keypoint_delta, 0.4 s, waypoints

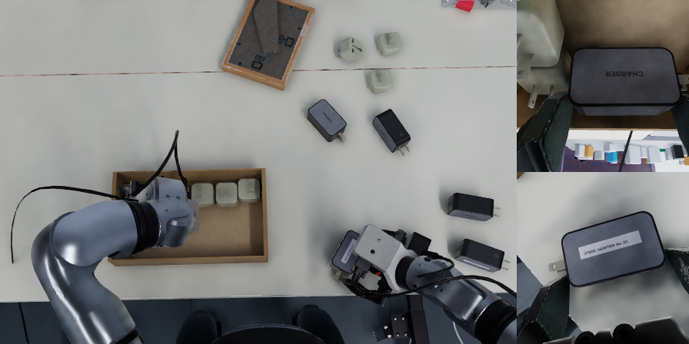R 161 901 151, -55 77 33, 51 0 86, 79. L -210 876 201, -49 87 -2, 3 0 -100, 66. Camera 917, 0 95 31, 100 0 0

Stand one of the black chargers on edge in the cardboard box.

R501501499509499520485499481 L500500499500501487500499517
